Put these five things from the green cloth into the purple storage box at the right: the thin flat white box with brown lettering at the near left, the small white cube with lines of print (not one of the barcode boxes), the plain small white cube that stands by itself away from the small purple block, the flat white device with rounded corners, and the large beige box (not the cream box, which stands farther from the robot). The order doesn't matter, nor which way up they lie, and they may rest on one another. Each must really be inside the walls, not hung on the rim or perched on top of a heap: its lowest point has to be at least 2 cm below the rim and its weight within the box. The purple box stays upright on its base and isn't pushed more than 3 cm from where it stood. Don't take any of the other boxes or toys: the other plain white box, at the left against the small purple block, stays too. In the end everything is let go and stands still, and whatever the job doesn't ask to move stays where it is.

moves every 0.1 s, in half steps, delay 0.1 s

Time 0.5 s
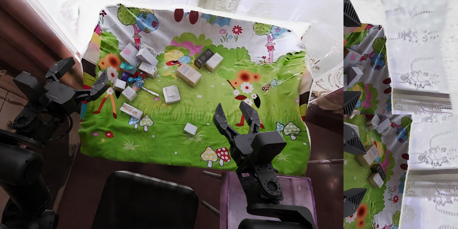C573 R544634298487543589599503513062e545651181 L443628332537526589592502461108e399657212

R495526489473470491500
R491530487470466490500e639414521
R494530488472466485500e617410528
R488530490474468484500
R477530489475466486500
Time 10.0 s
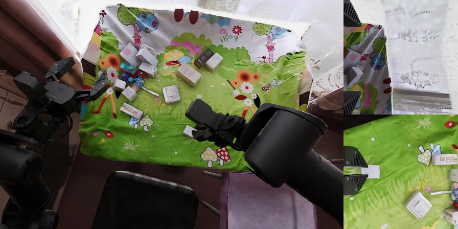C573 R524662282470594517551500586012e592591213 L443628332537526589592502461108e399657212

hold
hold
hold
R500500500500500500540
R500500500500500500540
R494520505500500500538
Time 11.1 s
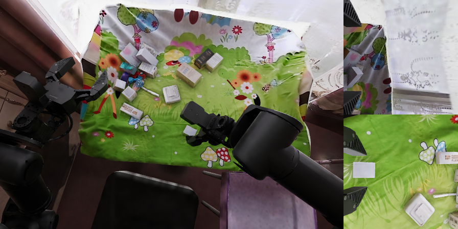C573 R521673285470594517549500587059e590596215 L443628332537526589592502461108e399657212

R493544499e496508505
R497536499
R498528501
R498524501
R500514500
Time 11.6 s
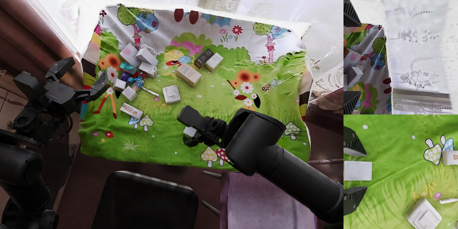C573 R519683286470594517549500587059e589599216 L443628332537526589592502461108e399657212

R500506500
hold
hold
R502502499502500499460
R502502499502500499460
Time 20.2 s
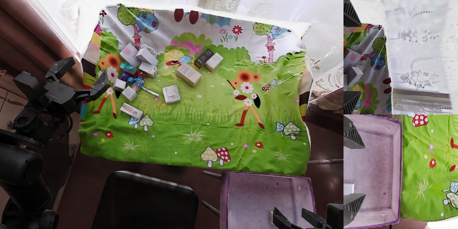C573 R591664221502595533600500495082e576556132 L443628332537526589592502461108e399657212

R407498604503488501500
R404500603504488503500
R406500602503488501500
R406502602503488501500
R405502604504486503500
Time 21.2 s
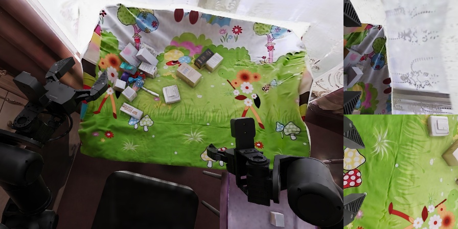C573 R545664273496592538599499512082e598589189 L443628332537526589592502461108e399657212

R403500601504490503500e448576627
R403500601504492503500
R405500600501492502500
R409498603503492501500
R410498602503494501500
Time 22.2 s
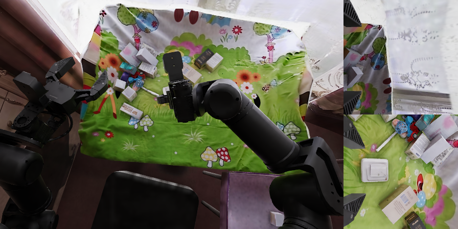C573 R505664319490590542597500522082e568604238 L443628332537526589592502461108e399657212

R493500504
hold
hold
hold
R498522505498498501506
R498542510500498500506
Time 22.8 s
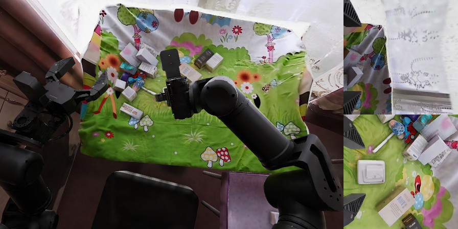C573 R503664320490590542597500523082e566605239 L443628332537526589592502461108e399657212

R498560510499500498505
R494566510
R496560509
R497550508
R498540505
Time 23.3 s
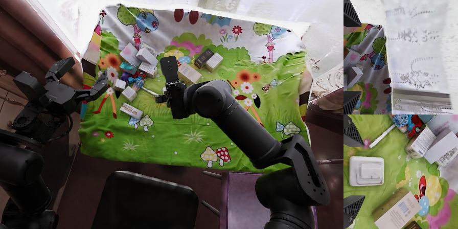C573 R503678324490590542597500523088e562609239 L443628332537526589592502461108e399657212

R498534505
R498528505
R497524504
R498514501
R497506499
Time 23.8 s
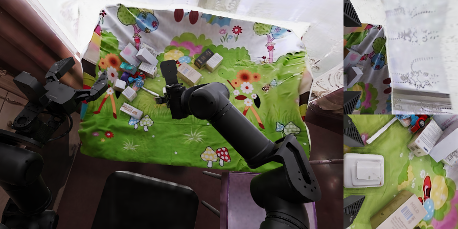C573 R503685325491591541597500523088e560612239 L443628332537526589592502461108e399657212

hold
hold
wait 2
R500500500500502500460
R500500500500502500460
R499500498498500501460
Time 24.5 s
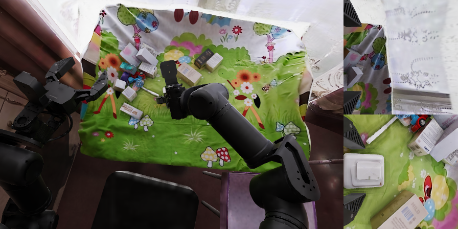C573 R503685325491591541597499523072e560612240 L443628332537526589592502461108e399657212

R500500500498500501478
R500500500500500500478
R499502498500500500478
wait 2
R499484498
R499466498
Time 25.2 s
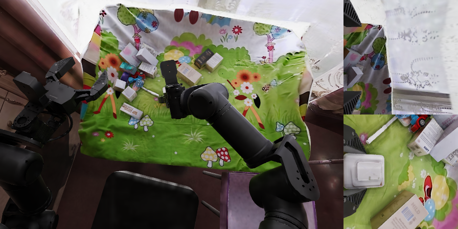C573 R502685325491591541597500522063e560611240 L443628332537526589592502461108e399657212

R502434504
R503414505
R513418498
R520430487
R524454486
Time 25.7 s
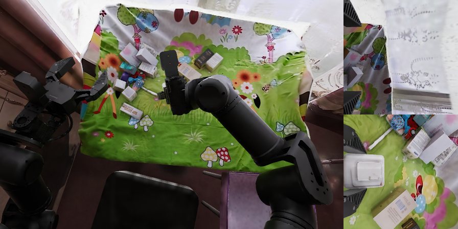C573 R504670323491591540597500522063e563607240 L443628332537526589592502461108e399657212

R519470488
R512486492e511506490
R504492500e502508495
hold
hold
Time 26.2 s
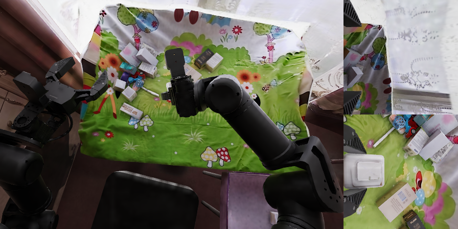C573 R507665321491591541597500523063e567606238 L443628332537526589592502461108e399657212

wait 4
R515500486
R530500471
R559500443500504500490
R578500424
R591502413500506500490
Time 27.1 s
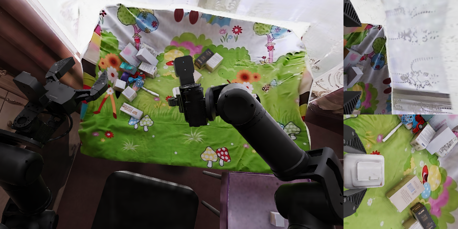C573 R515664313491591541598499522063e574606230 L443628332537526589592502461108e399657212

R592502408499508503490
R593502405498508501490
R596502406500510500490
R593502405500510500490e554464373
R598502405499510498490e545446372
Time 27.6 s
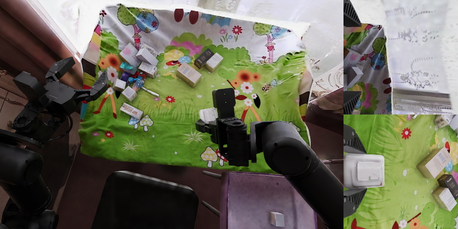C573 R539664290493591542599500515063e592600203 L443628332537526589592502461108e399657212

R595502404500510500490
R597502404499510498490
R600504402496510497490
R600504402496510497490
R601504399498512496490
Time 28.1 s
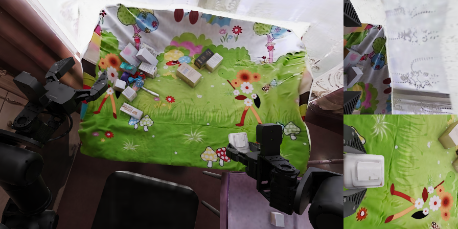C573 R563664267496590543600501506063e598576171 L443628332537526589592502461108e399657212

R598504398497512499490
R598506396497510499490
R599502400499512498490e442414440
R595504400497512499490e446430451
R597508399497510499490
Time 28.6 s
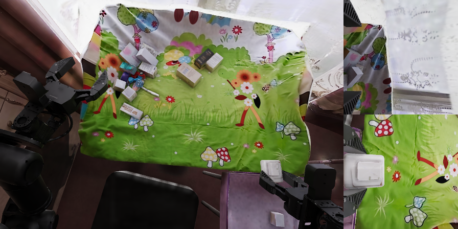C573 R588664244500590543600500498063e587550151 L443628332537526589592502461108e399657212

R586528413497510499490
R576546425497510499490
R546580450
R527606466
R503624483
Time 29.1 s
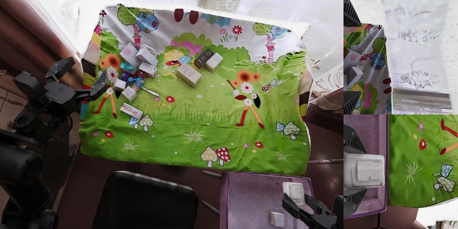C573 R606676227504590543600499493063e585550148 L443628332537526589592502461108e399657212

R499626489
R493608495
R495590494
R497566495
R497552495
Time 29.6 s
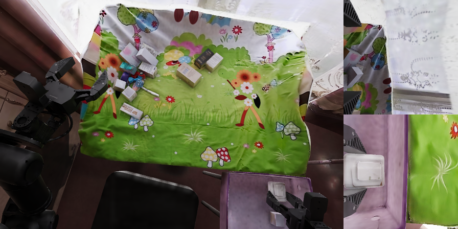C573 R607703225503591542600500493063e594567156 L443628332537526589592502461108e399657212

R500536496
R498528496
R501514497
R499504498
hold
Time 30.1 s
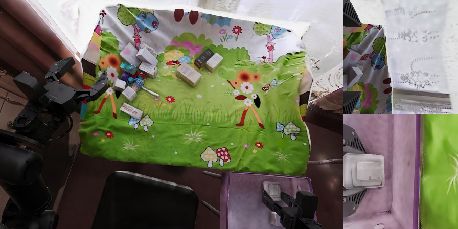C573 R607710225503591542600500493063e596573159 L443628332537526589592502461108e399657212

hold
R501500497500502500515
R501500497500502500515
R499500498501502502513
R499500498501500502506
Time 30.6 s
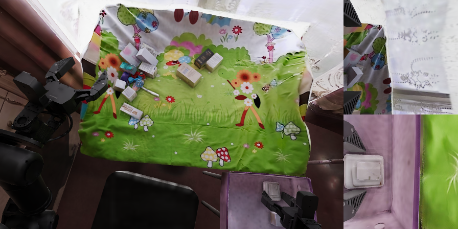C573 R607710225504591542600500492074e596573159 L443628332537526589592502461108e399657212

hold
hold
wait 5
R500480500
R500458500
R500420504
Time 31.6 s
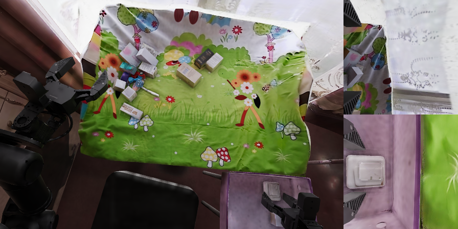C573 R607708224503591542600500492077e595570158 L443628332537526589592502461108e399657212

R499394507
R502376508
R500370509
R495374521501494497500
R485382532501488497500
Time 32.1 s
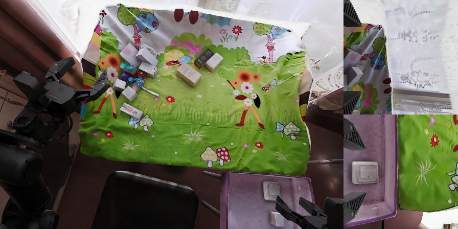C573 R606680224502591541600501493077e587552149 L443628332537526589592502461108e399657212

R466410558504486498500
R454434577504486498500
R435464598502482499500e526508538
R428482609502478499500e543530554
R418494612501474502500
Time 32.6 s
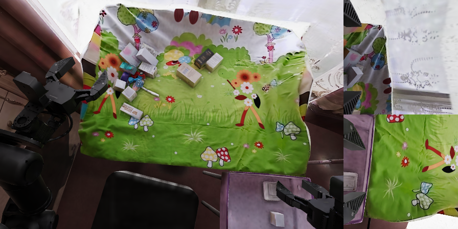C573 R596663241498591542600499505077e585547151 L443628332537526589592502461108e399657212

R422494612501474502500
R423492613501474502500
R423490613503474501500
R422490616503474501500
R422490616504472503500
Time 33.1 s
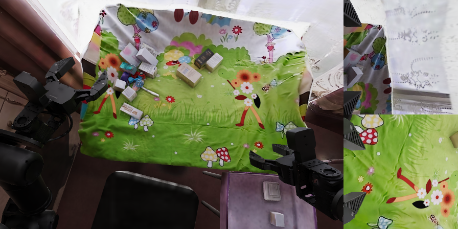C573 R577663268489592539596499528077e597568170 L443628332537526589592502461108e399657212

R416484621505472504500
R414480622505474504500
R412478623506474504500
R418484616504474503500
R419486611503474501500
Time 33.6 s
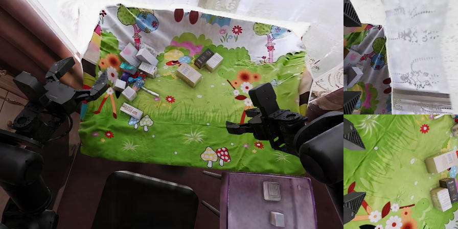C573 R558662296479591536586501551077e593602201 L443628332537526589592502461108e399657212

R424488611502474499500e459472609
R425488608502476499500e453464605
R429490608501480497500
R428490609502480499500
R427490607502482499500
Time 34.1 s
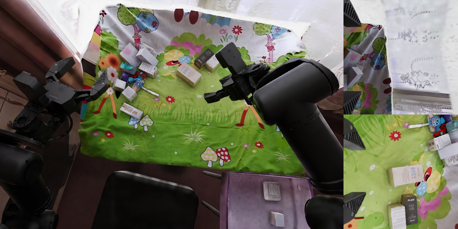C573 R538660324471590531573501568077e580597228 L443628332537526589592502461108e399657212

R441492591499488498500
R447492576499490498500
R467494555502494499500
R476496537
R491498518
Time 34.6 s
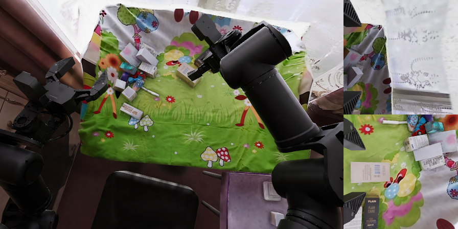C573 R525659343468590528566500575077e564592245 L443628332537526589592502461108e399657212

R494496505
hold
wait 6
R495520503
R492542506
R488562506
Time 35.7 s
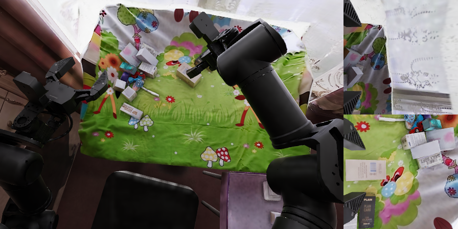C573 R524660346468590529566500575077e561592246 L443628332537526589592502461108e399657212

R488570506
R487562505
R490554503
R491542505
R493536504
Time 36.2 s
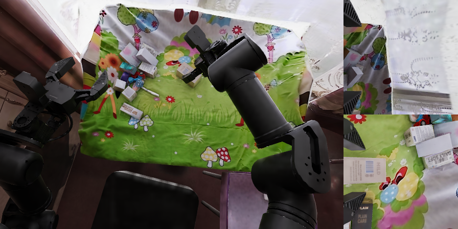C573 R521674347468590529566500575077e556598247 L443628332537526589592502461108e399657212

R495528503
R496526502
R498516501
R497508499
hold
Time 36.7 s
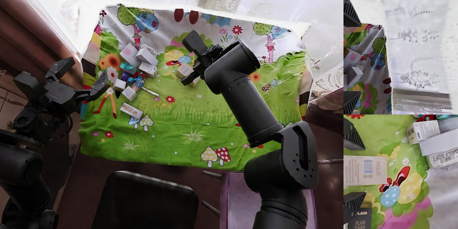C573 R521680348468590528567500575077e553600248 L443628332537526589592502461108e399657212

hold
R498502501500498500460
R498502501500498500460
R500502500499500498461
R500502500500500500479
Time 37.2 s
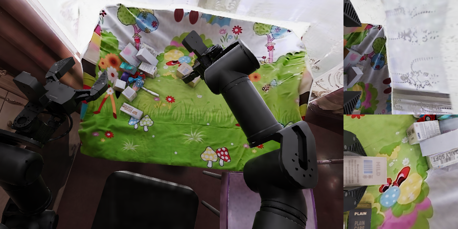C573 R520680348468590528566500575049e553600248 L443628332537526589592502461108e399657212

R499502498500500500483
R499502498500500500484
R500504500500500500484
hold
R500486500
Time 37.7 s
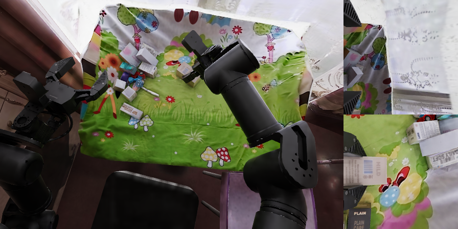C573 R520680348468590528566500575047e553600248 L443628332537526589592502461108e399657212

R499468498
R500436500
R499414503
R504416494
R508430480
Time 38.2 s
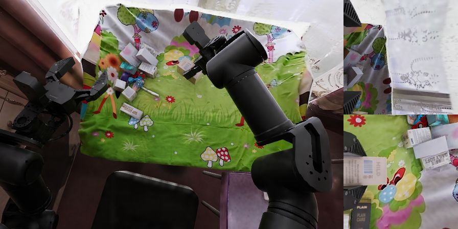C573 R521668347468591528566500575047e556595248 L443628332537526589592502461108e399657212

R513456478
R512472480
R505486488
R502494499
R498496501
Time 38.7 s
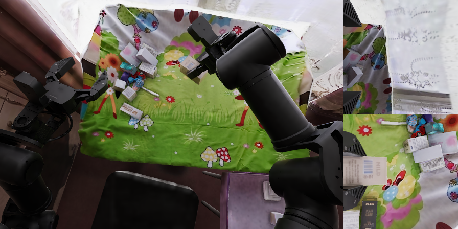C573 R523660342468591528566500575047e563592245 L443628332537526589592502461108e399657212

R498496501
R498496501
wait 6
R509500482500502500490
R518500461500504500490
R536504425498510501490
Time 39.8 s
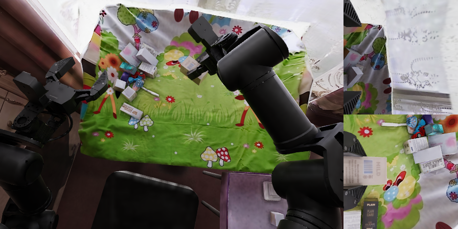C573 R524659340469590529567499574047e566593242 L443628332537526589592502461108e399657212

R546504400498514501490
R555502387500518500490
R553502383500520500490
R553504379499524503490
R555504378499526503490
